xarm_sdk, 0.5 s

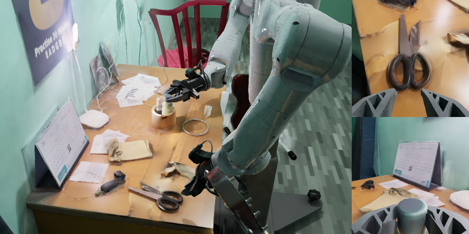R 340 -90 113, 70 71 -8, 72 -70 0, 28. L 212 353 84, 57 -24 -79, -39 -92 0, 26. Camera 132 1123 831, 12 -83 -55, -99 -14 0
right.set_servo_cartesian([339.8, -90.4, 112.6, 176.5, -85.4, 49.2])
right.set_gripper_position(300)
left.set_servo_cartesian([211.9, 353.1, 84.1, -179.8, -37.9, -22.9])
left.set_gripper_position(281)

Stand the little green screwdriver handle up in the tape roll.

right.set_servo_cartesian([339.7, -90.0, 113.1, 180.0, -85.7, 45.9])
right.set_gripper_position(462)
left.set_servo_cartesian([212.2, 353.0, 84.2, -179.8, -37.9, -22.9])
left.set_gripper_position(278)
